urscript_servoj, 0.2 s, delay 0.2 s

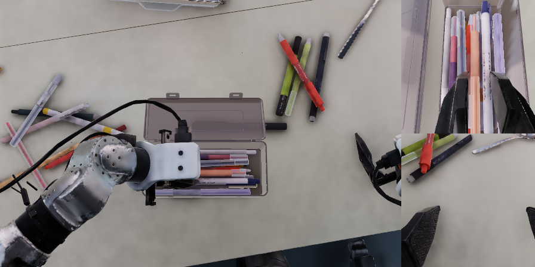R joints 12 -35 -23 0 17 15 37, 275 -320 35, 89 13 -44, 22 -97 15, 82. L joints -52 37 -53 -2 -19 35 -57, 250 -21 40, -10 -68 -72, -99 14 1, 20. Camera 142 -15 844, 20 -3 -98, -15 -99 0
servoj([0.2077, -0.6031, -0.4090, 0.0079, 0.3003, 0.2658, 0.6416]) # right
rq_move(0) # right
servoj([-0.9001, 0.6484, -0.9236, -0.0337, -0.3384, 0.6160, -0.9945]) # left
rq_move(193) # left

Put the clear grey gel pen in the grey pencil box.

servoj([-0.9596, 0.7558, -0.7959, -0.1699, -0.4333, 0.8680, -0.9861]) # left
rq_move(195) # left
